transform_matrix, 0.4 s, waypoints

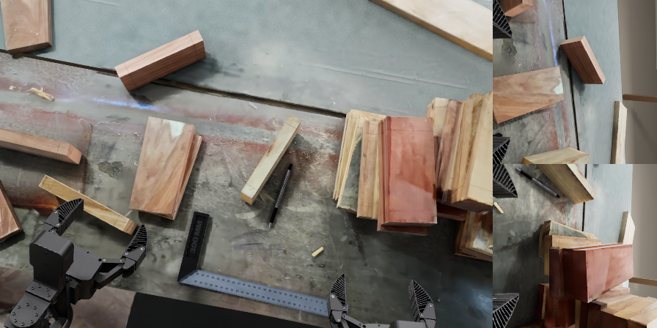R 265 -223 148, 81 11 -58, 13 -99 0, 105. L 272 219 153, 81 -15 -57, -16 -99 2, 105. Camera 200 -21 1064, 21 5 -98, 22 -98 0
right matrix: 0.576 0.135 0.806 0.265 0.077 -0.991 0.111 -0.223 0.814 -0.002 -0.581 0.148; gripper: 0.105
left matrix: 0.562 -0.165 0.811 0.272 -0.077 -0.986 -0.147 0.219 0.824 0.021 -0.567 0.153; gripper: 0.105

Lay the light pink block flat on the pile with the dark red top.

right matrix: 0.576 0.132 0.807 0.257 0.073 -0.991 0.110 -0.228 0.814 -0.004 -0.580 0.148
left matrix: 0.595 -0.263 0.760 0.310 -0.158 -0.965 -0.210 0.231 0.788 0.005 -0.615 0.147; gripper: 0.062
